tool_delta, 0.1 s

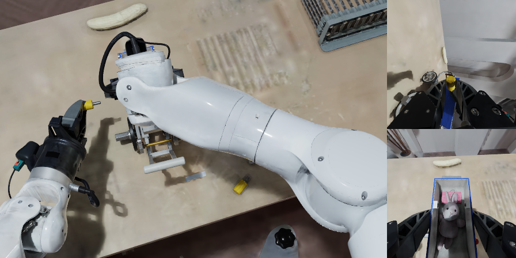R -98 867 431, -13 87 48, 97 1 25, 70. L -214 861 374, 19 24 95, -4 -97 25, 17. Camera 1003, 0 93 36, 100 0 0

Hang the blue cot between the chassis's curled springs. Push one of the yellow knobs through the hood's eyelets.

R490500516500497500485 L500500500500500500485
